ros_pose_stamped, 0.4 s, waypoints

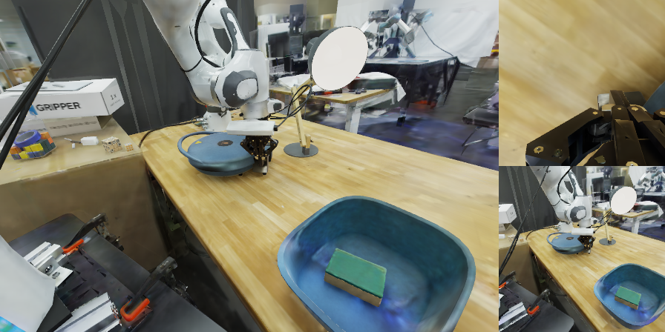R 636 -66 68, 8 -2 -100, -25 97 -4, 0. Camera 65 -417 423, 72 51 -48, 55 -84 -6
pose: {position: {x: 0.6357, y: -0.0656, z: 0.0676}, orientation: {x: -0.128, y: 0.991, z: -0.016, w: 0.038}}
gripper: {position: 0.0000}

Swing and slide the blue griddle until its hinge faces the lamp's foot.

pose: {position: {x: 0.6700, y: -0.0588, z: 0.0708}, orientation: {x: -0.161, y: 0.985, z: -0.028, w: 0.054}}
gripper: {position: 0.0004}
